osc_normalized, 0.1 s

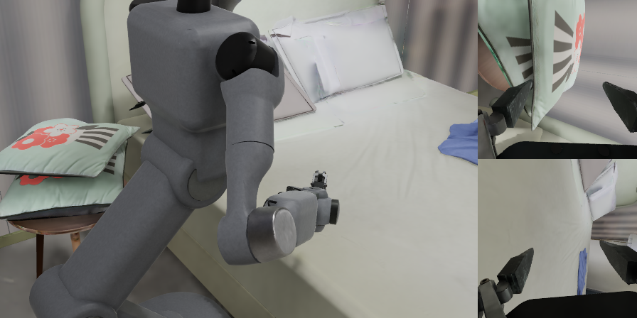R 327 -84 164, 66 63 -41, 30 28 91, 87. L 87 569 208, -67 63 -40, -29 27 92, 87. Camera -640 -1130 999, 49 74 -46, 83 -56 0

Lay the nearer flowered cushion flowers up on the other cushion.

[0.000, 0.000, 0.000, 0.000, 0.000, 0.000, -1.00, -0.006, 0.001, -0.003, 0.002, 0.004, 0.004, -0.99]
